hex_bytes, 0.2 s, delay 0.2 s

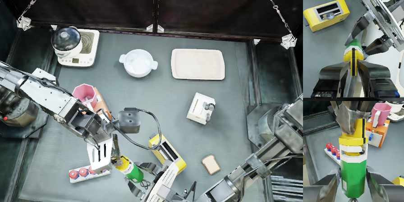R -42 705 101, -70 53 47, 56 0 83, 38. L -75 643 122, 42 86 -29, 17 -38 -91, 10. Camera 877, 2 91 41, 100 -2 0

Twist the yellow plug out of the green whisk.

80A7FE7FE800800800FFF8017FD7D37DA814809FFF
